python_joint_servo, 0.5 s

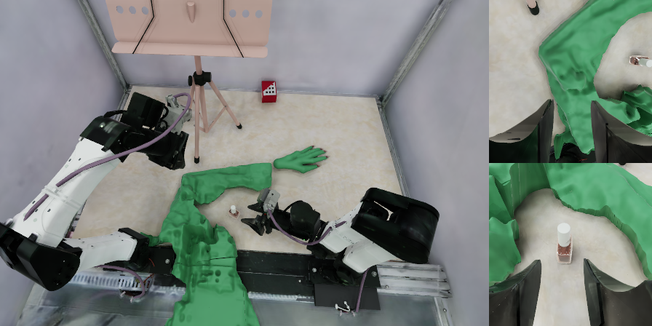R joints 60 85 4 70 -8 -3, 144 -14 74, 36 91 -20, 93 -37 0, 43. L joints -21 66 71 -62 7 2, 233 195 225, 46 -32 -83, -45 -89 10, 38. Camera -157 -11 860, 52 2 -85, 6 -100 1
right.servo_j([1.047, 1.481, 0.068, 1.220, -0.137, -0.048])
right.gripper.move(0.043)
left.servo_j([-0.371, 1.147, 1.244, -1.074, 0.124, 0.028])
left.gripper.move(0.038)

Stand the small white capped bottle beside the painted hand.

right.servo_j([1.071, 1.739, 0.141, 1.357, -0.096, -0.037])
right.gripper.move(0.042)
